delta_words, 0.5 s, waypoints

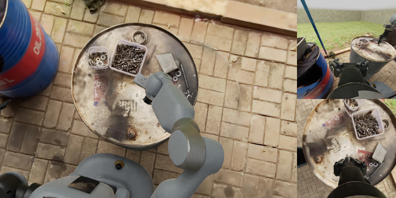R -1 1290 261, -10 99 8, 54 -2 84, 9. L -585 1142 255, 52 57 63, 77 -1 -63, 102. Camera 1327, 0 98 19, 100 0 0

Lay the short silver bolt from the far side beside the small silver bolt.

R left 5 up 2 near 59 tipnear 2 ccw 55 tipright 3 close 9
